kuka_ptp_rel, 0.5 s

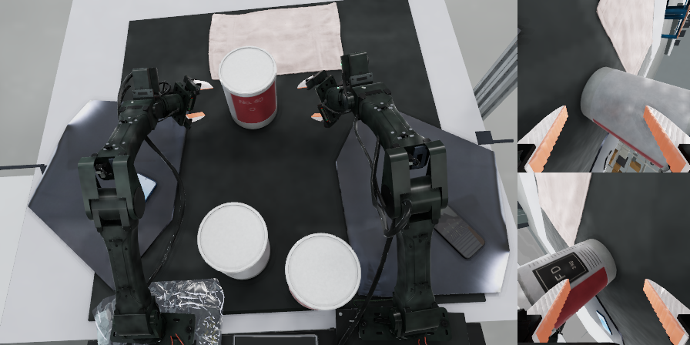R joints 9 136 109 -26 -33 69, 566 -115 109, 41 61 -67, -58 -39 -71, 90. L joints 4 142 112 -22 43 -58, 594 180 99, 47 -67 -58, 43 -40 81, 90. Camera 17 -33 957, 38 7 -92, -2 -100 -8

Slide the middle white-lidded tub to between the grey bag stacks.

R: PTP_REL {A1 4.00, A2 7.85, A3 11.17, A4 4.01, A5 4.69, A6 15.37}
R: GRIP(90.0)
L: PTP_REL {A1 -1.96, A2 6.03, A3 5.59, A4 7.38, A5 -0.29, A6 -11.26}
L: GRIP(90.2)
